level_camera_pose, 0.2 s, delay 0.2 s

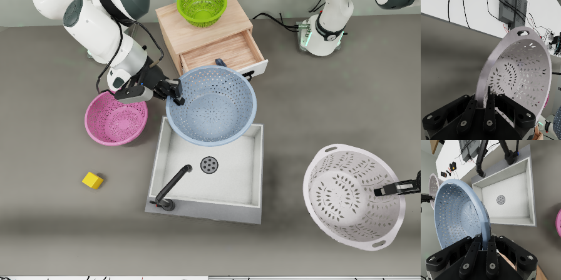R -120 684 377, 52 84 -15, -82 54 19, 12. L 479 764 104, -47 88 -4, -88 -47 -9, 15. Camera 1026, -3 94 34, 100 4 0
R470671344552584485418554519012 L620691276453588496412453491015

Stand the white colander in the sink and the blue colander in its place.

R488670342549586485416551520000 L620691276453588496412453491000
